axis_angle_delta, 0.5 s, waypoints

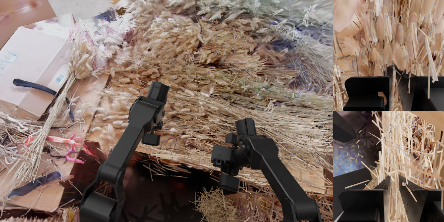R 305 -214 34, 7 23 -97, 93 -35 -2, 10. L 490 5 67, 34 -11 -93, 90 -25 36, 1. Camera 152 2 817, 44 -4 -90, -10 -100 0

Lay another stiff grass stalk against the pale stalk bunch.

right position: 0.0 0.0 0.0; rotation: -0.21 -0.70 0.68 0.1; gripper: 0.5
left position: -3.6 1.4 5.1; rotation: 0.01 -0.07 -1.00 2.6; gripper: 0.0
